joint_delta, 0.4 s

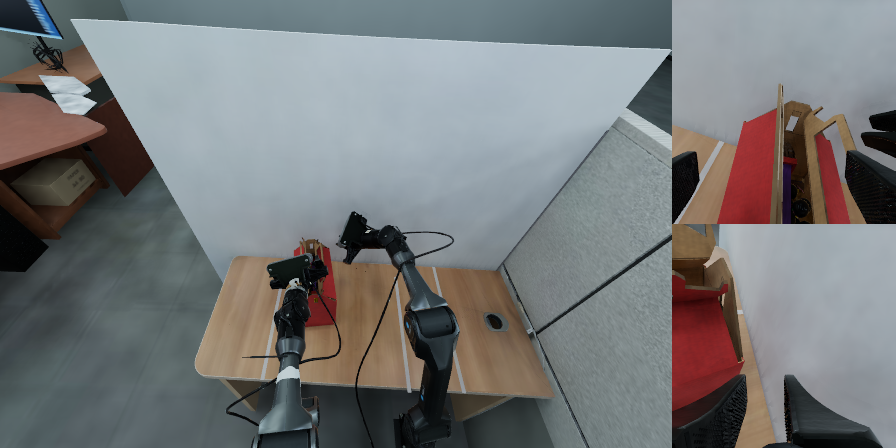R joints 14 114 -100 43 48 -85, 481 88 213, 43 65 -63, 90 -28 32, 25. L joints 7 63 -40 -37 7 21, 352 200 245, 91 8 -40, 21 -94 28, 98. Camera -120 79 924, 69 3 -72, 8 -100 3

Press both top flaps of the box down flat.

R500500500500500500501 L485432461778616225501
